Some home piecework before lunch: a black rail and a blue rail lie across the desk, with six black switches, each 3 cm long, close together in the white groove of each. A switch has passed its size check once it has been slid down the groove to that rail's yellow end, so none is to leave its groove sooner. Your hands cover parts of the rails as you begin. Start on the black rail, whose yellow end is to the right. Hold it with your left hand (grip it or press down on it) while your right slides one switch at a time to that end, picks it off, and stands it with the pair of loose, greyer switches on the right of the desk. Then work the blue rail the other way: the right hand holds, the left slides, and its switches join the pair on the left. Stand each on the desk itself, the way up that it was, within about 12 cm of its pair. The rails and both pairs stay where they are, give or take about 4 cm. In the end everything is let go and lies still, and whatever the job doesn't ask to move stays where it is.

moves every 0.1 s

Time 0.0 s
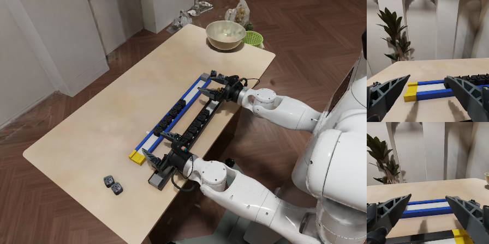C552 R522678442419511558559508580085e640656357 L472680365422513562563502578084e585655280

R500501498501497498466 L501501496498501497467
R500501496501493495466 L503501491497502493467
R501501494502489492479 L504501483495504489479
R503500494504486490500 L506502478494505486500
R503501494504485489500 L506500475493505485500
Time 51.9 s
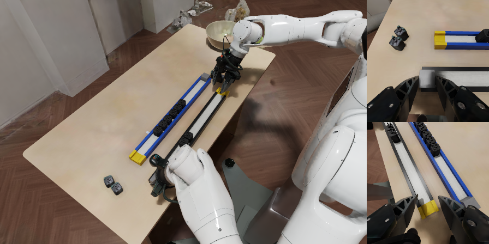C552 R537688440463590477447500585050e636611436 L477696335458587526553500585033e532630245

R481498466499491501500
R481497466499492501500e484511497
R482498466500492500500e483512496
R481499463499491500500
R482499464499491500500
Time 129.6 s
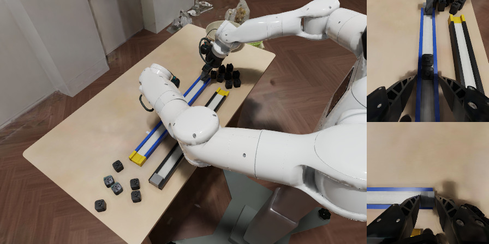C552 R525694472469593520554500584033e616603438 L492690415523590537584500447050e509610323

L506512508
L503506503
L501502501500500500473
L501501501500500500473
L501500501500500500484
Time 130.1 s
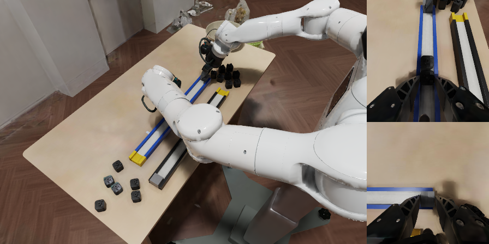C552 R525694472469593520554500584033e616603438 L493694417524590537585500447031e512612326

L501500501500500500493
L501500501500501500493
L501500501500501500493
L500498499500500500470
L499497498
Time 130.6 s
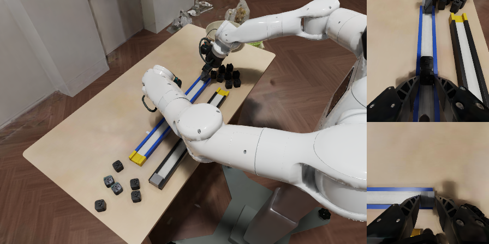C552 R525695472469593520554500584033e616603438 L493693417524590536584499446031e511612325

L491498487
L484498477
L479499470
L480500469
L481500469
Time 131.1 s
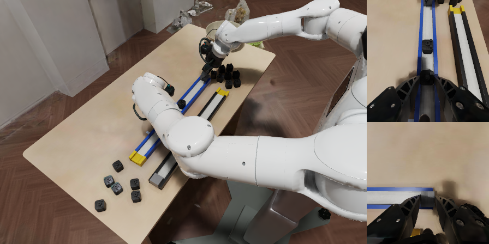C552 R525695472469593520554500584033e616603438 L486693406524590537585500447030e506611315

L481500468
L480500468
L480501468
L480501468
L480501468
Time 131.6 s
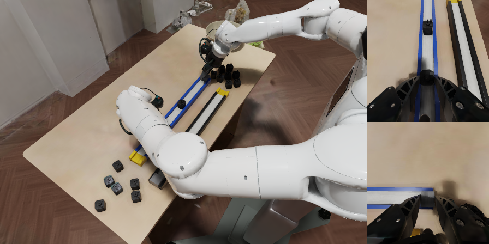C552 R525695472469593520554500584033e616603438 L476692391524590537584500446030e502610304

L480501468e497503478
L481501468e498503479
L482501469
L480501468
L480500468
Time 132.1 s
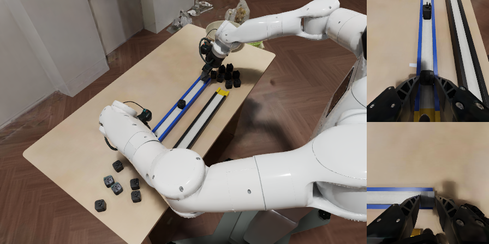C552 R525695472469593520554500584033e616603438 L467693376524590537584499446030e501610295

L479500468
L479500468
L479500468
L481500471
L483500474
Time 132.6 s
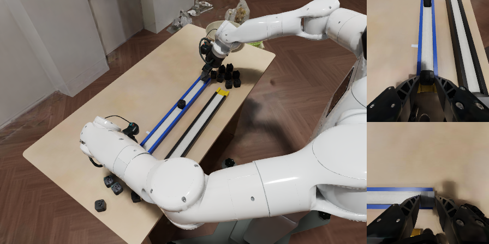C552 R525695472469593520554500584033e616603438 L458693361524590537584499446030e500609289

L489500484
L495494493
L499487498
L498475499
L497468500
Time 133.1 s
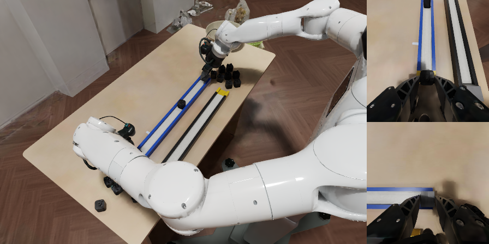C552 R525695472469593520554500584033e616603438 L457687358524590536585499447030e499607286

L497477501
L498490501
L499498499
L499499499
L499499499
L499499499
L499499499
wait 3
L495500495500497500490
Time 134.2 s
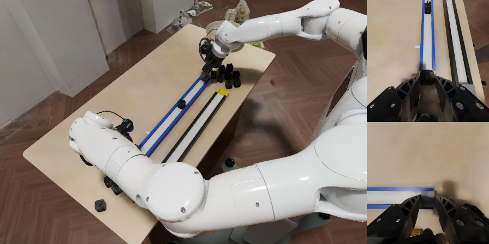C552 R525695472469593520554500584033e616603438 L456683358524590537585499447030e499605284

L491500490500494500490
L485500482500489501490
L482501476500485500490
L480502473500484500490
L480502473500484500490
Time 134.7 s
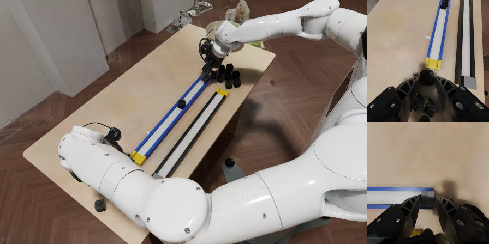C552 R525695472469593520554500584033e616603438 L447683348514590541595500468030e500604277

L481502474500485500490
L480502474500485500490
L480502474500484500490
L480502473500484500490
L480502473500484499490
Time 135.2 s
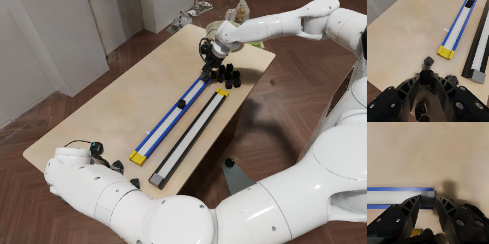C552 R525695472469593520554500584033e616603438 L436683336502590544600500495030e501604269

L480502473500484499490
L481503476499483500490
L484505478499482500490
L488513482500489500490
L490519484500495500490
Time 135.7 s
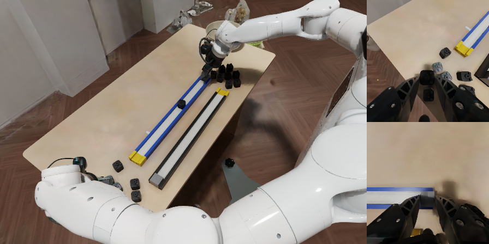C552 R525695472469593520554500584033e616603438 L427685325491590543598500521030e503605266

L494516490
L499515498
L501516501
L502517501
L502515500
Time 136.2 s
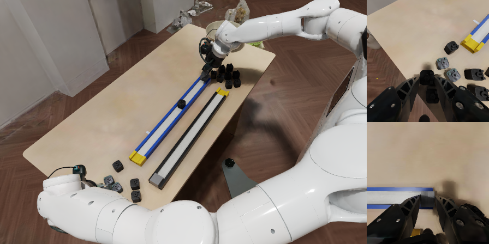C552 R525695472469593520554500584033e616603438 L426692323490590543598500522030e503608269

L502512501
L502510501
L502509501
L502510500
L502511500
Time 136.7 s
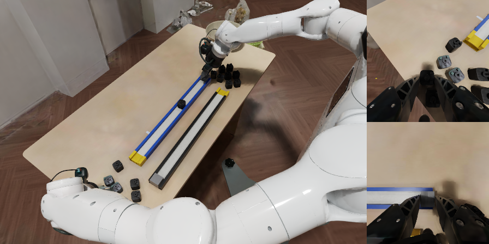C552 R525695472469593520554500584033e616603438 L426695323490590543598500522030e503609271

L502509500
L502506501
L501503501
L501502501
L501502501
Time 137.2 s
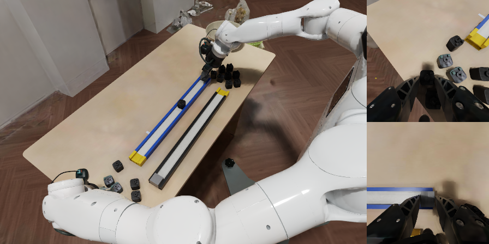C552 R525695472469593520554500584033e616603438 L426697323490590543597500522030e503610272

L502502501
L501502501
hold
hold
hold
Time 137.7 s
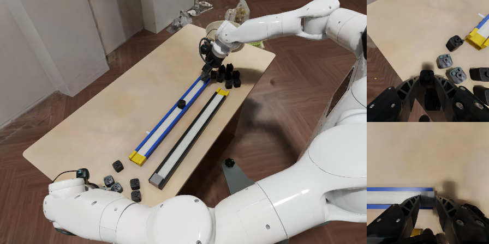C552 R525695472469593520554500584033e616603438 L426697323490590543598500522030e503610272

hold
L500499500500500500514
L500498500500500500513
L500490500500500500511
L499482498
L504477507
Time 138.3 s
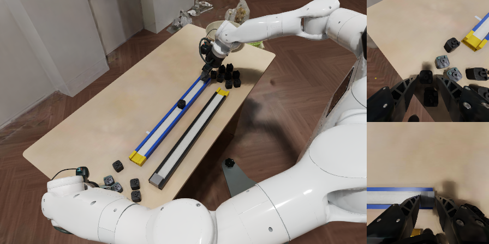C552 R525695472469593520554500584033e616603438 L427694324491590542598500522042e503609270

L509477517
L515484525502505501509
L516491526502509501509
L517496527501509500506
L519497529501508500500
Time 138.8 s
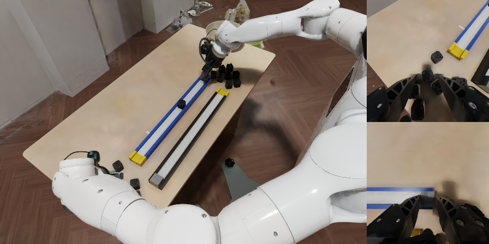C552 R525695472469593520554500584033e616603438 L435689335495590544599500512050e503607267

L520497531502507500500
L519498529501506500500
L520499529501507500500
L521499530501507500500
L520498530501507501500
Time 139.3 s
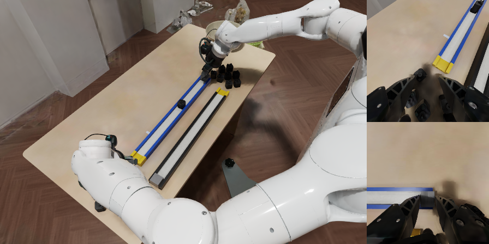C552 R525695472469593520554500584033e616603438 L446689350500589546600500500051e502608270

L520497530501507501500
L520497530501506500500e500508510
L519497530501506500500e500509511
L521498531502507500500
L521499530502507500500
